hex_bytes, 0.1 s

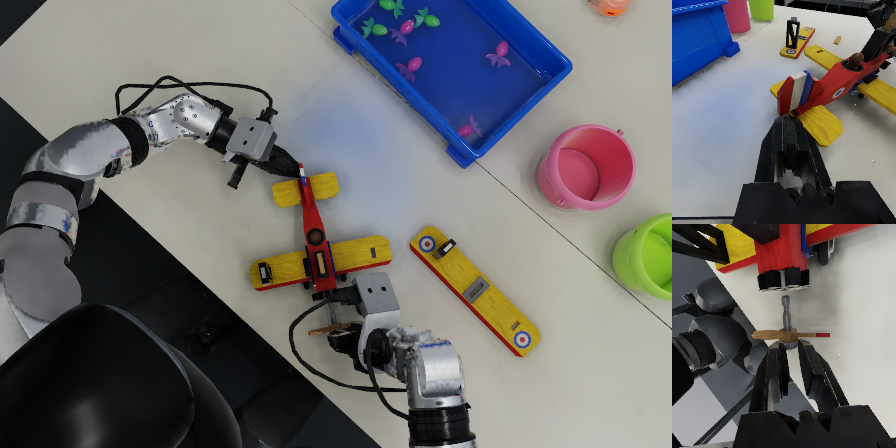R 9 852 -45, -51 85 10, 86 50 14, 18. L -55 869 186, 84 41 -36, -39 -1 -92, 0. Camera 905, 0 99 13, 100 0 0

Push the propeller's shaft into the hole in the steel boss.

80A7FA80E8197E67F0FFF800800800800800800FFF
